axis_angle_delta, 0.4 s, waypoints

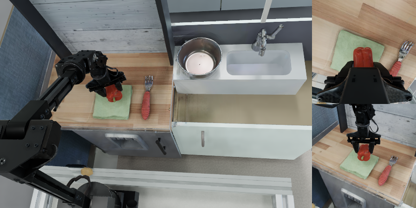R 291 3 67, 1 -1 -100, 36 -93 1, 37. Camera -8 -248 704, 37 18 -91, 7 -98 -17

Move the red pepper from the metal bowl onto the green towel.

position: -0.4 1.6 -1.4; rotation: -0.85 -0.10 0.52 1.1; gripper: 0.0
